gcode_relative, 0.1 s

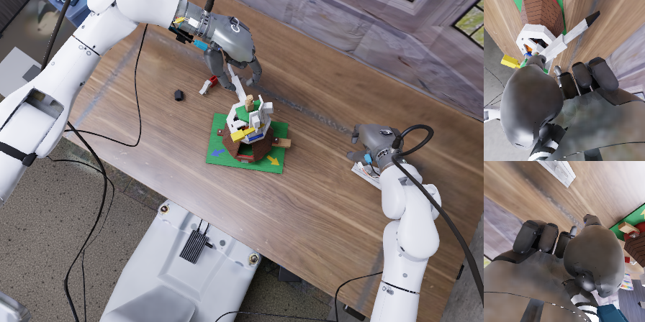R 659 -291 152, -2 5 -100, -100 -9 2, 25, tips -36 -149 236, -34 -181 237, -13 -152 139, 9 -147 136, 26 -157 126. L 618 32 281, -24 -27 -93, 75 -66 0, 26, tips -35 141 237, -35 175 237, -12 143 142, 9 141 144, 23 151 131. Camera 318 -134 956, 20 11 -97, 48 -88 0

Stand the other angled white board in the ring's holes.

T1 G91 G1 X1.7 Y-9.8 Z-7.6 A-0.7 B-0.3 C-0.5 S29.8
T2 G91 G1 X0.0 Y0.0 Z0.0 A0.0 B0.0 C0.0 S28.7
